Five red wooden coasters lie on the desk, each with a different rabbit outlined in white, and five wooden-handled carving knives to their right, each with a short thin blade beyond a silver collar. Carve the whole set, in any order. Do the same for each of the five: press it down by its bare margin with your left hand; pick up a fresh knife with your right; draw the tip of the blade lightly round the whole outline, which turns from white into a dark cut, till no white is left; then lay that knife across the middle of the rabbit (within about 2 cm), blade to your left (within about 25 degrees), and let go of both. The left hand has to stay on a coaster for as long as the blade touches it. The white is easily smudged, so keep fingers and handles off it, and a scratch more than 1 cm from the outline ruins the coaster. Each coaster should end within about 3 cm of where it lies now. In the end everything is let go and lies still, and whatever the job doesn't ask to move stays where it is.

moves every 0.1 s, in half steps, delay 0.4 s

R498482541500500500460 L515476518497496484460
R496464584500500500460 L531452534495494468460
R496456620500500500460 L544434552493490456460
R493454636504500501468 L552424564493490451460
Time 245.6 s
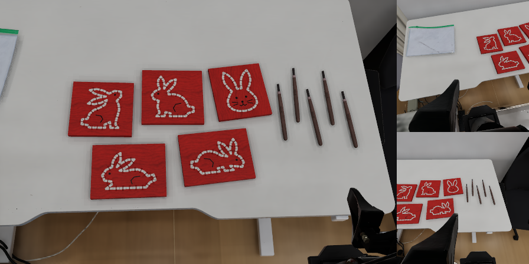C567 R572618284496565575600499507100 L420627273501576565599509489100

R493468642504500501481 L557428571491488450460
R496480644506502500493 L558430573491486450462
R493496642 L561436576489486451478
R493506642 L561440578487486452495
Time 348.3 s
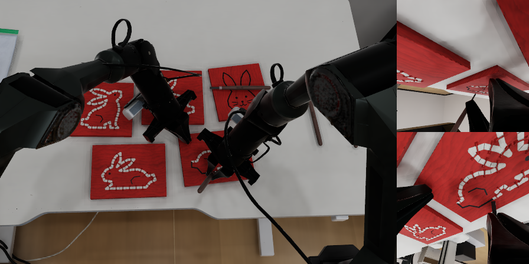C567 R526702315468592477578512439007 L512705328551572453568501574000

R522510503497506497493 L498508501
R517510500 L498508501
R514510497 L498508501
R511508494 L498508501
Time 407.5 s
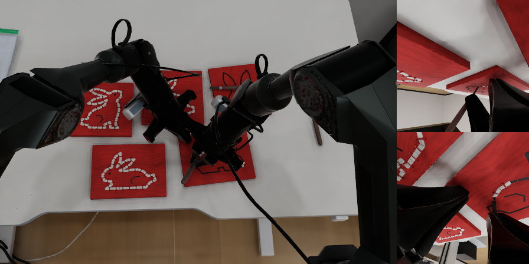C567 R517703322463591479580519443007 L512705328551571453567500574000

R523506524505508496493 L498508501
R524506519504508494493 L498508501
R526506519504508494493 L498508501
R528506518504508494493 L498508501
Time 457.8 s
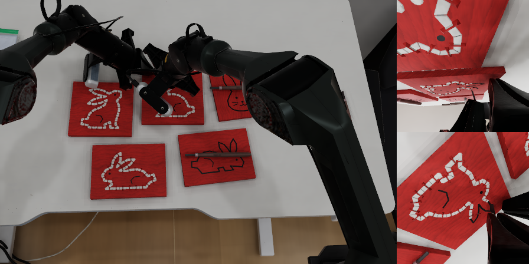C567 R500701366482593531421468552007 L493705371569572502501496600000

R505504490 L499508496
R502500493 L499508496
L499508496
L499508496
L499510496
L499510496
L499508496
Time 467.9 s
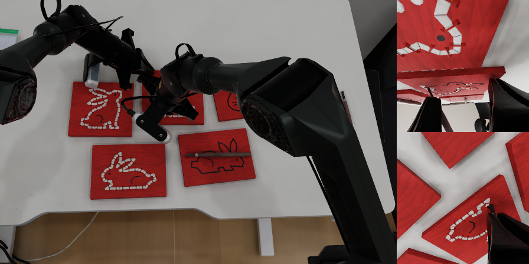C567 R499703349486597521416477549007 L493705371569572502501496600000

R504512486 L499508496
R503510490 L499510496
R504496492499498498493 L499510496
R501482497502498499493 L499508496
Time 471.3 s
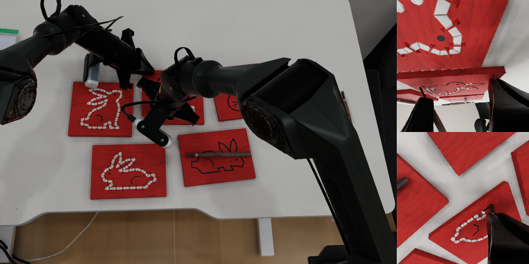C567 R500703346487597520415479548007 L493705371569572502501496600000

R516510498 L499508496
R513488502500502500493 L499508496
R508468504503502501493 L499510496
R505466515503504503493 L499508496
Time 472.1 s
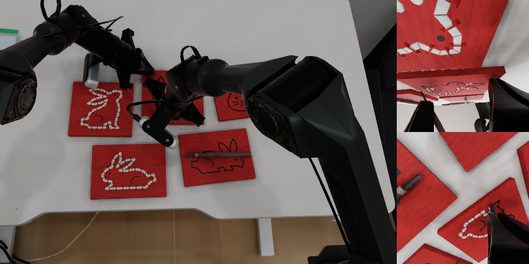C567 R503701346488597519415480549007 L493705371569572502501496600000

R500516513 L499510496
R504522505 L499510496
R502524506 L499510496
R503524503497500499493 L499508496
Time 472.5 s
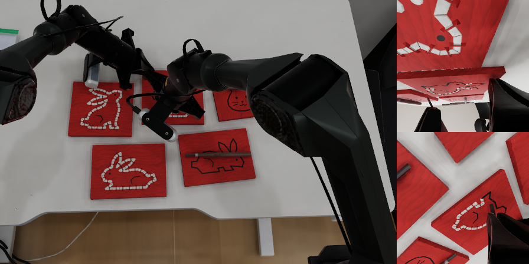C567 R502699349487597521416478550007 L493705371569572502501496600000

R504520499 L499508496
R502514493497498499493 L499510496
R505514483497498497493 L499510496
R504514482 L499510496
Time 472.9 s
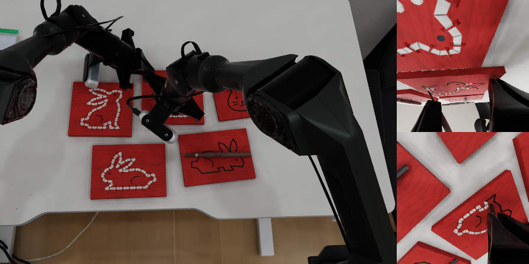C567 R503702349488597520416480551007 L493705371569572502501496600000

R505514477495498498493 L499508496
R503514480495498498493 L499508496
R502514482495498498493 L499508496
R503512484 L499510496
R502510487 L499510496
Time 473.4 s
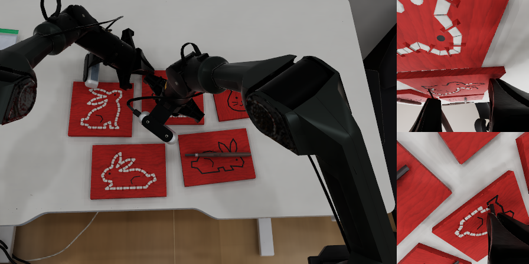C567 R503703348488597520416480550007 L493705371569572502501496600000

R499490490500498500493 L499508496
R496468495503498501493 L499508496
R500466506503500503493 L499510496
R502468525506504504493 L499510496
R503492527503504503493 L499510496
R504510522 L499508496
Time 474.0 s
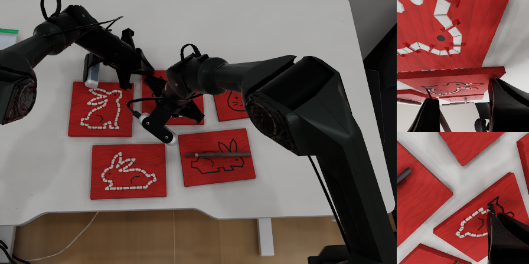C567 R503702347488597520416480550007 L493705371569572502501496600000

R500514519 L499508496
R502516512 L499508496
R501520508498502501493 L499510496
R501522508 L499508496
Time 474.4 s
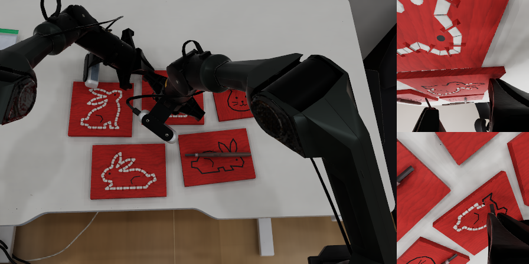C567 R503699348487597521416478550007 L493705371569572502501496600000

R505522507497502499493 L499508496
R507522502 L499510496
R515516499497502497493 L499510496
R522514496495504498493 L499508496
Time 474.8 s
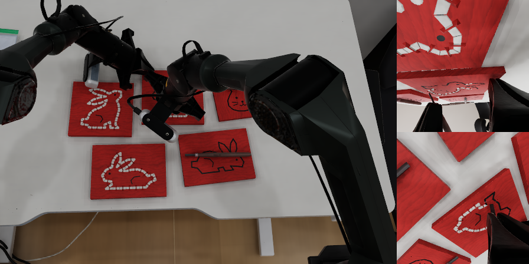C567 R503701349488597521416479551007 L493705371569572502501496600000

R526514495494504496493 L499508496
R530514494494504496493 L499510496
R528514494495504498493 L499510496
R523514494495504498493 L499508496
R518512496 L499508496
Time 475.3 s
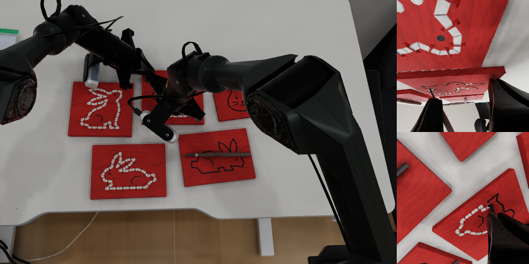C567 R503703349489597520416480551007 L493705371569572502501496600000

R515512499 L499510496
R510496503500502500493 L499510496
R503480509503502501493 L499508496
R503484509 L499508496
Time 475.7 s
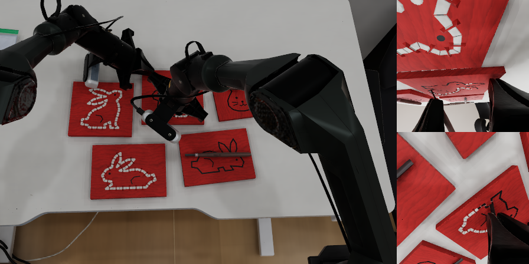C567 R505703349489597520417480552007 L493705371569572502501496600000

R501490508 L499508496
R501496508 L499508496
R503498508 L499510496
R503498508 L499508496
R503498508 L499508496
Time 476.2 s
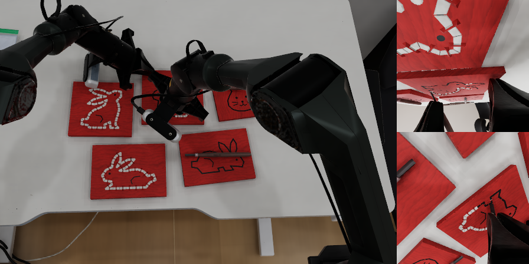C567 R505702349489597520417480552007 L493705371569572502501496600000

R502498506 L499510496
R503498508 L499510496
R502498506 L499508496
R501498504 L499508496
R499498503 L499508496
L499508496
L499508496
L499510496
L499510496
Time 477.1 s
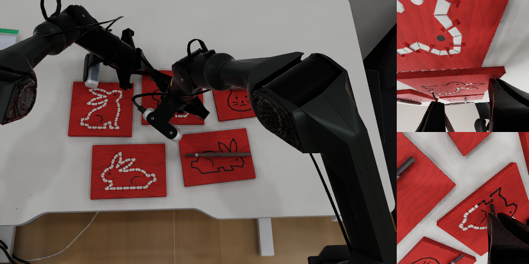C567 R506702350489597520417480553007 L493705371569572502501496600000

R499506504 L499508496
R502512506 L499508496
R504516501497500499493 L499510496
R506522494 L499508496
R507522483494498496493 L499508496
R507518476494496496493 L499508496
R506516475494496496493 L499510496
R504514475494496496493 L499508496
R502514476495496498493 L499508496
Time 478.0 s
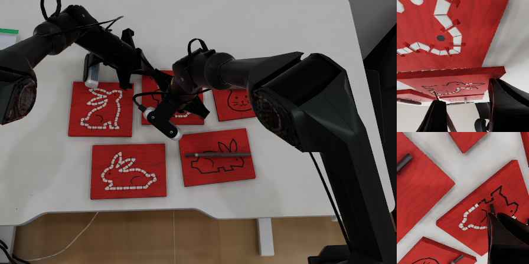C567 R506702350489597520418480553007 L493705371569572502501496600000

R503514473495496498493 L499508496
R501512474495496498493 L499508496
R502514476495496498493 L499510496
R502512480495496498493 L499510496
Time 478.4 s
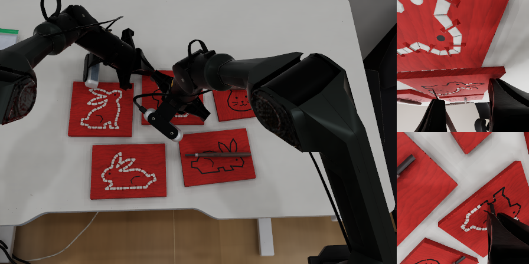C567 R506703350490598520418481553007 L493705371569572502501496600000

R500510483 L499508496
R500496487497498499493 L499508496
R497480497501498502493 L499508496
R496484495 L499510496
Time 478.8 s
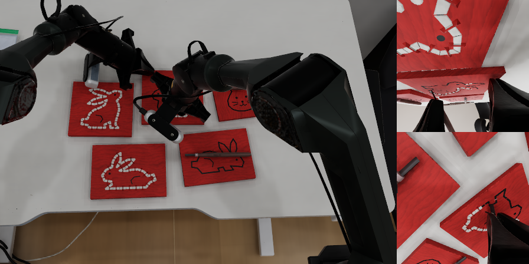C567 R506703349490598519417481553007 L493705371569572502501496600000

R496494495 L499508496
R501512491 L499508496
R503522490497500497493 L499508496
R508526487494500496493 L499510496
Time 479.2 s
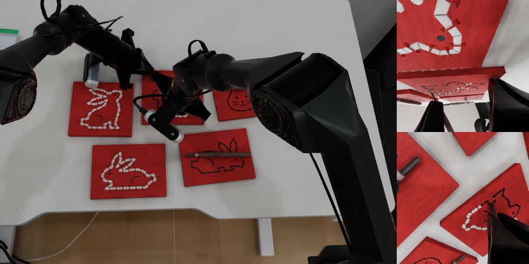C567 R506701349489597520417480552007 L493705371569572502501496600000

R512530485494500496493 L499508496
R516524486494502496493 L499508496
R523516486494502496493 L499510496
R524514485492502496493 L499510496
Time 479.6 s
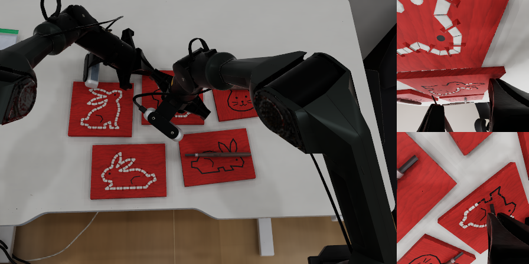C567 R506701349489597520417480552007 L493705371569572502501496600000

R528514488494504496493 L499508496
R526512491495504498493 L499508496
R526512491495504498493 L499508496
R528512488494504496493 L499510496
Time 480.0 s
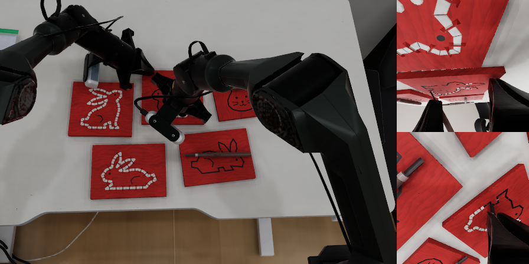C567 R507703348490598518417482553007 L493705371569572502501496600000

R528512488494504496493 L499508496
R528512488494504496493 L499508496
R526512491495504498493 L499508496
R526512491495504498493 L499508496
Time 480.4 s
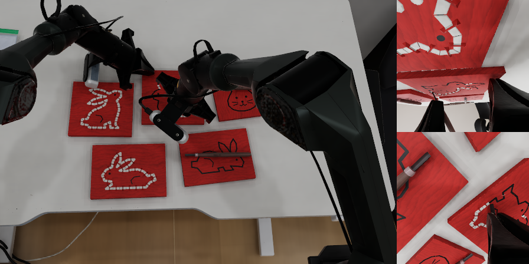C567 R510703348491598518418483555007 L493705371569572502501496600000

R526512491495504498493 L499508496
R528512490494504496493 L499508496
R526510491495504498493 L499510496
R525510498497504497493 L499510496
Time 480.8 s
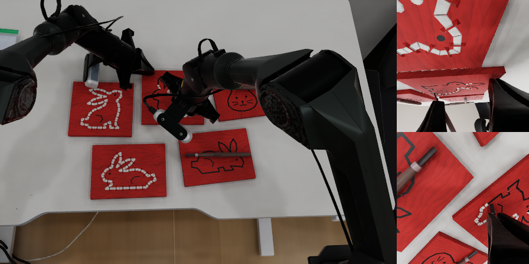C567 R512703348492598517419484556007 L493705371569572502501496600000

R518508504497504499493 L499508496
R517508507 L499508496
R515508507498504501493 L499508496
R513508506 L499510496
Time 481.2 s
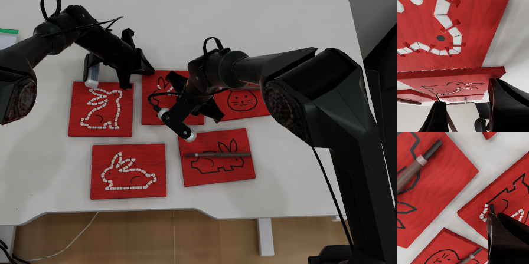C567 R515703349493598517420485558007 L493705371569572502501496600000

R507508502 L499510496
R501508497 L499508496
R497506497 L499508496
R492494494500498500493 L499508496
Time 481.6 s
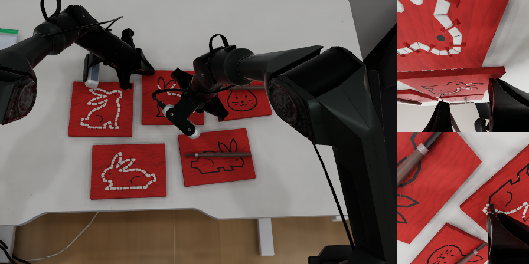C567 R517703351494598517421485560007 L493705371569572502501496600000

R488480491501496502493 L499508496
R490486491 L499508496
R493494492 L499510496
R496504489 L499508496
R498506488 L499508496
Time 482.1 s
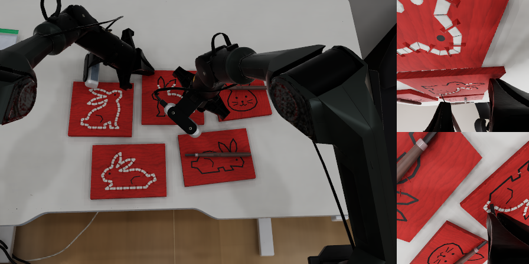C567 R518702351493598517422484560007 L493705371569572502501496600000

R498506488 L499508496
R498506488 L499508496
R499506490 L499508496
R499504492 L499510496
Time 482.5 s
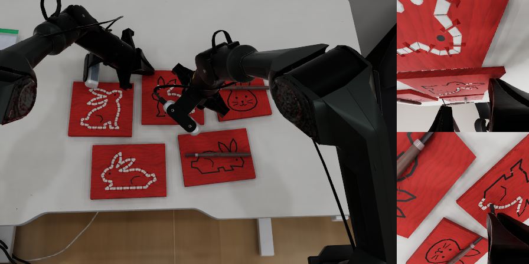C567 R517700352493598518422483560007 L493705371569572502501496600000

R501504496 L499510496
L499508496
L499508496
L499508496
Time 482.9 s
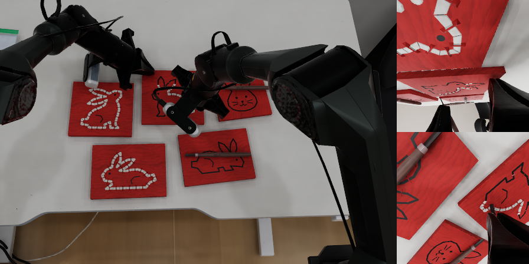C567 R517701351493598517421484559007 L493705371569572502501496600000

L499510496
L499510496
L499508496
R499510498499502498493 L499508496
R501518497 L499510496
R505522496499502496493 L499508496
R508520499 L499508496
R516512503499504496493 L499510496
R524510502497504497493 L499510496
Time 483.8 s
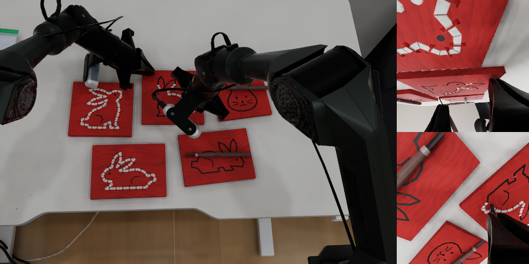C567 R517701350493598517421484559007 L493705371569572502501496600000

R524510502497506497493 L499508496
R529510505497506497493 L499508496
R527510505497506499493 L499510496
R525510504 L499510496
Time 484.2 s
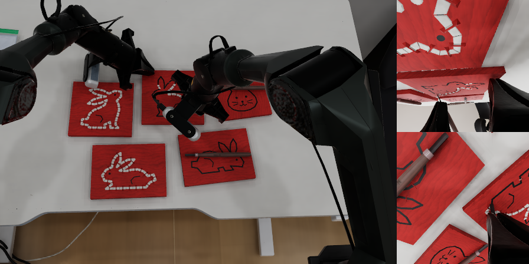C567 R517703349494599516421485560007 L493705371569572502501496600000

R518508504 L499510496
R515508501 L499508496
R511488502502502499493 L499508496
R506468506504500501493 L499508496
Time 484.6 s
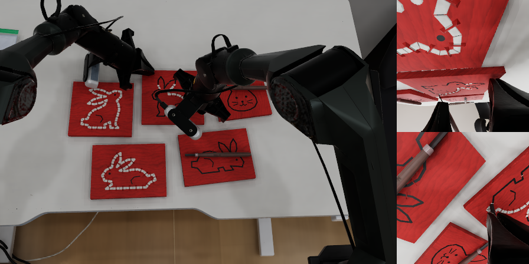C567 R518703350494599516422485561007 L493705371569572502501496600000

R491466505507498502493 L499510496
R475468509508494504493 L499510496
R458480508508492504493 L499508496
R446486504508488504493 L499508496
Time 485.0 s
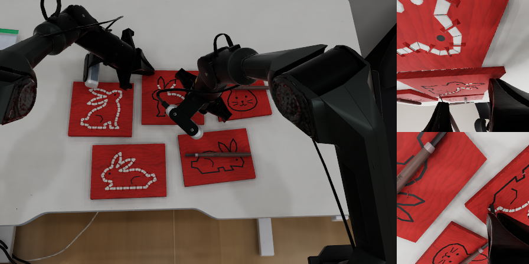C567 R519702349494599515423486562007 L493705371569572502501496600000

R437488507508488506493 L499508496
R435492508508488506493 L499508496
R443508507506490504493 L499510496
R450518507505492502493 L499510496
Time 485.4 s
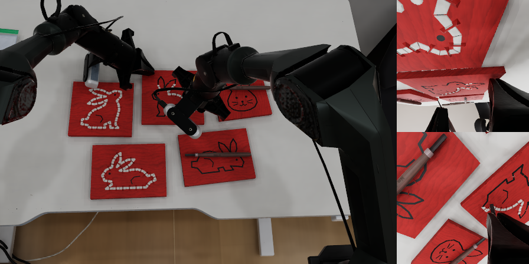C567 R516699349492598518421483559007 L493705371569572502501496600000

R468518507 L499508496
R486514507 L499508496
R494514508 L499508496
R496516508500500500493 L499508496
